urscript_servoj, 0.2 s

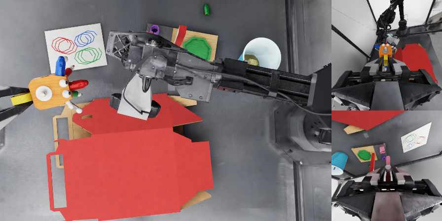R joints -13 19 -14 -20 79 -86, 175 -12 187, 33 3 -94, 22 97 11, 18. L joints -9 -48 36 36 46 -22, 51 175 364, 31 -85 -43, -94 -21 -28, 12. Camera 1 -9 867, 6 -7 -100, -2 -100 7
servoj([-0.2266, 0.3298, -0.2513, -0.3527, 1.3825, -1.4971]) # right
rq_move(176) # right
servoj([-0.1507, -0.8443, 0.6316, 0.6353, 0.8096, -0.3802]) # left
rq_move(202) # left

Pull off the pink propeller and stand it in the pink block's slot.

servoj([-0.2213, 0.3583, -0.2137, -0.4116, 1.3886, -1.5042]) # right
rq_move(255) # right
servoj([-0.1165, -0.8137, 0.5931, 0.5433, 0.7686, -0.2960]) # left
rq_move(255) # left
